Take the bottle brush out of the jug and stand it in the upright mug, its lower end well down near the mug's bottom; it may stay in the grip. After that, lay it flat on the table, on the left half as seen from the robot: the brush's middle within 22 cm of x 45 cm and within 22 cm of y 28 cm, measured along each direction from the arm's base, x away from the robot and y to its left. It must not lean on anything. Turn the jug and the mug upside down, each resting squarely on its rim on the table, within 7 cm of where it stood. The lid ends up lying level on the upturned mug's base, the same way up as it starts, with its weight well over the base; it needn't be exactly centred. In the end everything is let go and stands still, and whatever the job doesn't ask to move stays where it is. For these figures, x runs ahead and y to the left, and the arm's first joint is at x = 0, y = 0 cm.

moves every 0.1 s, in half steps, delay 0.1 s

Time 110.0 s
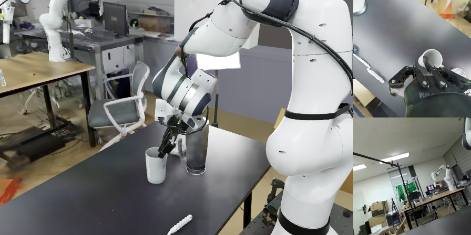C525 R487648493454589500497498600034e560507430

R472548524
R474544523
R478536522
R480534521
R481532521
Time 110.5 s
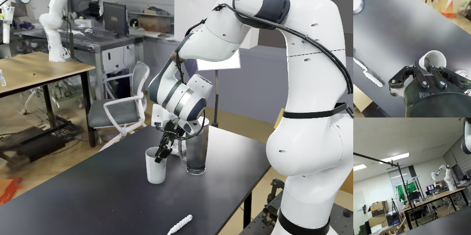C525 R484653493453589500497498600034e558510434

R483536518
R482542516
R486540515
R490538514
R492530513
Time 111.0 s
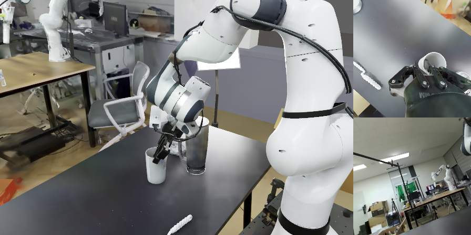C525 R482654494453588501497498600034e557512436

R492526513
R494522513504498501466
R494522513504498501466
R494520513504500499470
R496516508502500499480
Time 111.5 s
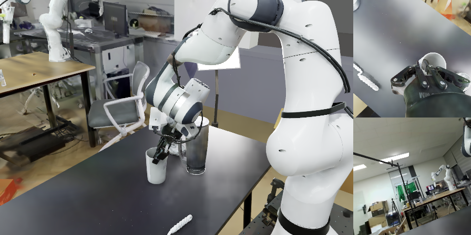C525 R482657495453588502497496600016e556513438

R499512503500500500489
R502512499500500500489
R502512499499498498489
R502512499
R502512499
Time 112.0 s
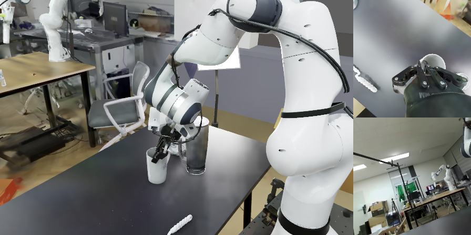C525 R481657495453588503497496600011e555514438

R502512499
R502512499
R502512499
R502512499
R502512499
R502512499
R502512499
R502512499
R502512499
R502512499
R502506499
R502498499
R496484499503492495490
R492468501505486490490
R474466504513470475490
R460462507518456465490
R446464509525438452490
R436468510531424446490
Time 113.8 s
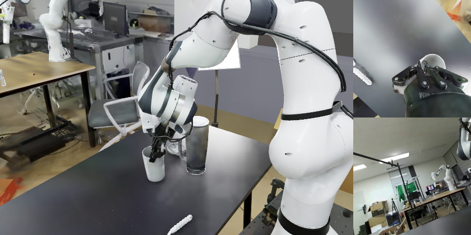C525 R477657496464593502477489597011e551514436

R437474514534418441490
R443482518535418438490
R452486520537422438490
R460486519541424438490
R473484515546426439490
